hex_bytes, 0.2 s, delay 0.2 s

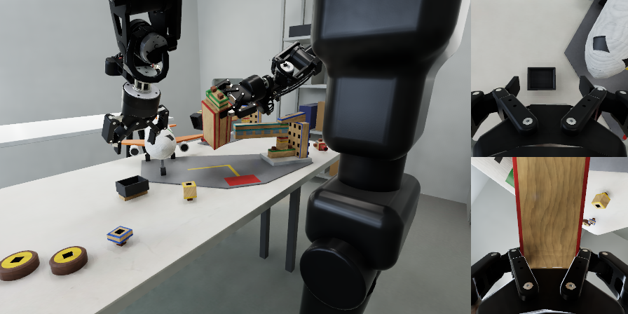R -58 85 745, -79 34 -51, 61 51 -60, 64. L -245 166 619, -33 87 38, 67 -6 74, 86. Camera 296, 0 29 96, 100 0 0

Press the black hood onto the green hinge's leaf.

7FB7FE801800800800B747C17DF89981A7F9815009
